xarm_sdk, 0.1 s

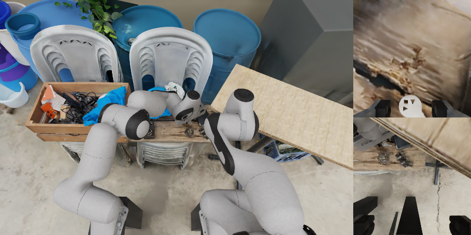R 323 -278 326, 1 -1 -100, 2 -100 1, 78. L 538 -134 16, -1 0 -100, 50 -87 0, 44. Camera -105 -43 1180, 50 -1 -87, 3 -100 2
right.set_servo_cartesian([322.9, -278.2, 326.3, 179.4, -0.5, 1.1])
right.set_gripper_position(850)
left.set_servo_cartesian([538.5, -134.2, 16.3, -179.9, 0.3, 29.9])
left.set_gripper_position(475)

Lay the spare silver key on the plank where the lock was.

left.set_servo_cartesian([536.3, -133.4, 9.1, -179.8, 0.1, 29.8])
left.set_gripper_position(513)
